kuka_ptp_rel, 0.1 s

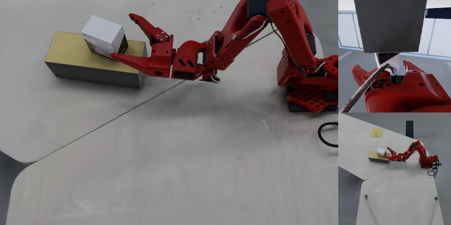R joints 5 33 37 -76 -88, 317 -37 97, 99 -9 11, 9 100 0, 73. Camera 212 262 527, 5 -38 -92, -100 0 -5

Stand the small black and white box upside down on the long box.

PTP_REL {A1 -0.01, A2 -3.25, A3 2.99, A4 0.62, A5 0.23}
GRIP(73.4)
